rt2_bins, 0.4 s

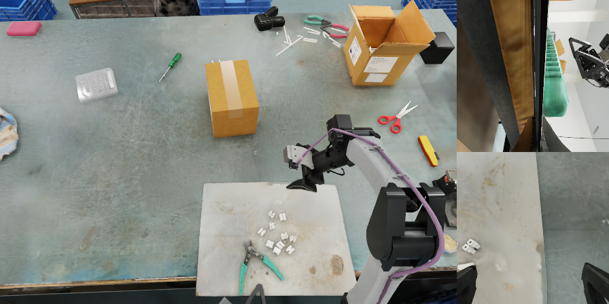R 382 -189 120, 5 69 -73, 100 -3 3, 80. L 82 -89 1, 96 -28 -2, 1 -1 100, 1. Camera 15 -10 862, 51 0 -86, -1 -100 -1

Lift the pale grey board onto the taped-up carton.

0 123 79 182 124 95 95 31 135 133 159 128 128 128 255
